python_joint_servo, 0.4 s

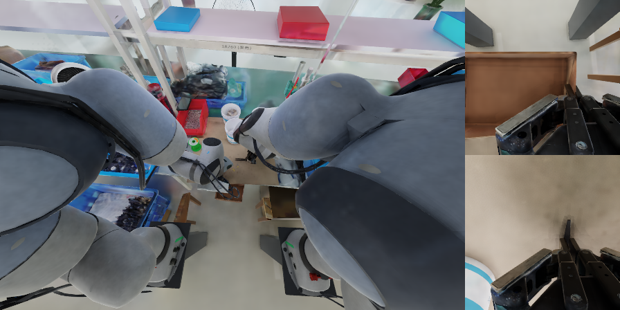R joints 72 22 -42 -140 67 149 -118, 421 -68 27, 1 28 -96, -100 1 0, 8. L joints -21 14 -14 -156 -12 155 -20, 244 101 -21, -30 2 -95, 7 100 0, 4. Camera 66 4 710, 48 2 -87, 4 -100 -1
right.servo_j([1.256, 0.381, -0.732, -2.445, 1.174, 2.609, -2.051])
right.gripper.move(0.008)
left.servo_j([-0.363, 0.241, -0.250, -2.728, -0.212, 2.701, -0.342])
left.gripper.move(0.004)

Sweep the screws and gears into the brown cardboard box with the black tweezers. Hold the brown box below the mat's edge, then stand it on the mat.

right.servo_j([1.253, 0.370, -0.730, -2.449, 1.179, 2.605, -2.057])
right.gripper.move(0.000)
left.servo_j([-0.360, 0.241, -0.249, -2.728, -0.211, 2.700, -0.342])
left.gripper.move(0.000)
